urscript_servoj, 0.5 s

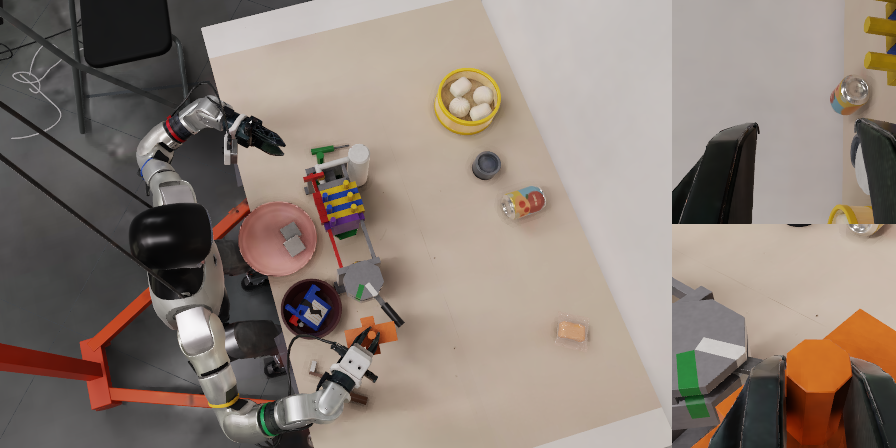R joints -21 -68 -20 -5 58 43 49, 331 -215 221, 70 66 -27, 68 -73 -4, 16. L joints 18 57 46 -12 -15 -49 -46, 232 217 245, 74 -67 -9, -18 -7 -98, 31. Camera 224 -340 1413, 7 29 -95, 97 -24 0
servoj([-0.3667, -1.1835, -0.3545, -0.0788, 1.0127, 0.7522, 0.8512]) # right
rq_move(207) # right
servoj([0.3228, 1.0026, 0.8092, -0.2158, -0.2599, -0.8481, -0.8092]) # left
rq_move(161) # left

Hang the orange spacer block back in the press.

servoj([-0.9273, -1.0285, -0.0196, -0.3077, 1.3127, 1.0852, 0.2888]) # right
rq_move(255) # right
rq_move(162) # left
